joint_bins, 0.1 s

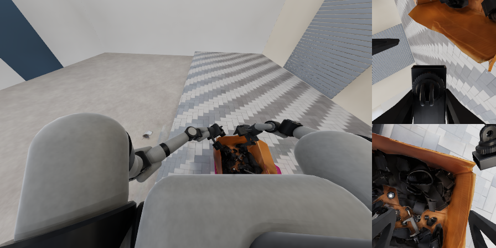R joints 0 78 -11 -116 -2 -10 -61, 439 -268 436, 7 43 -90, 95 23 19, 81. L joints -17 14 -49 -88 -91 -21 -12, 500 -170 438, 39 -80 -45, 10 53 -84, 33. Torso joints 240. Base. Camera 64 59 964, 69 -1 -72, 0 -100 0

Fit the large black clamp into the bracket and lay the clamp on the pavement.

131 137 126 124 130 134 134 231 128 128 128 128 128 128 128 0 128 128 128 128
